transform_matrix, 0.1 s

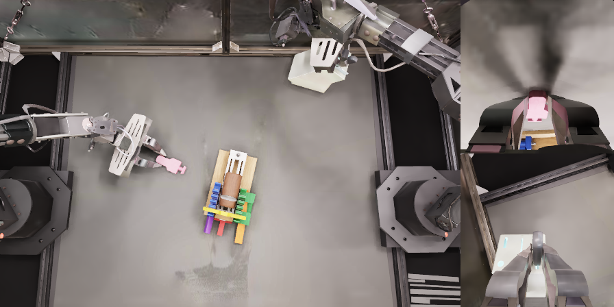R 320 -264 155, -13 -47 -87, -95 31 -3, 10. L 122 169 13, -16 -47 -87, 94 -35 1, 20. Camera -3 0 769, 18 -2 -98, 0 -100 2
right matrix: -0.288 -0.949 -0.131 0.320 -0.823 0.315 -0.473 -0.264 0.490 -0.029 -0.871 0.155; gripper: 0.010
left matrix: 0.307 0.938 -0.164 0.122 0.809 -0.348 -0.473 0.169 -0.501 0.013 -0.866 0.013; gripper: 0.020

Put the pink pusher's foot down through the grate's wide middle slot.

right matrix: -0.288 -0.949 -0.130 0.320 -0.823 0.315 -0.473 -0.264 0.490 -0.030 -0.871 0.155; gripper: 0.000
left matrix: 0.385 0.914 -0.127 0.123 0.782 -0.396 -0.480 0.165 -0.489 0.085 -0.868 0.045; gripper: 0.000
